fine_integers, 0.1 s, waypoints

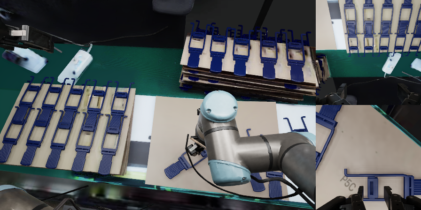R 311 -79 48, 0 0 -100, -64 76 0, 40. L 374 332 440, 48 -1 -88, 1 100 -1, 88. Camera 82 0 779, 46 11 -88, 12 -99 -6
31072,-7878,4753,-10786,29506,-8,3971,37426,33170,43966,109,26420,-153,8759

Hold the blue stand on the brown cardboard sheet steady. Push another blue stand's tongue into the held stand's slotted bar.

31546,-8983,4767,-11943,29050,-9,4000,37426,33170,43968,109,26420,-153,8760
